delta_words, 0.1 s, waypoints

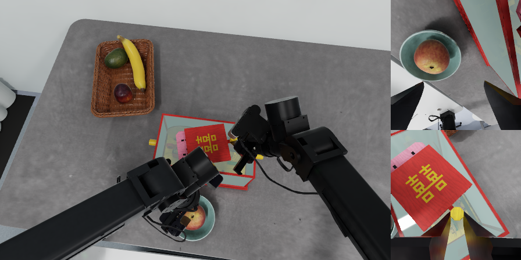R 109 603 219, -46 82 34, 60 0 80, 17. L 14 626 68, 32 95 -5, 63 -17 76, 87. Camera 765, 0 92 38, 100 0 0

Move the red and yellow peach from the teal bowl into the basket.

R right 0 tipaway 0 close 16 L left 9 down 8 near 8 ccw 2 tipleft 7 open 1
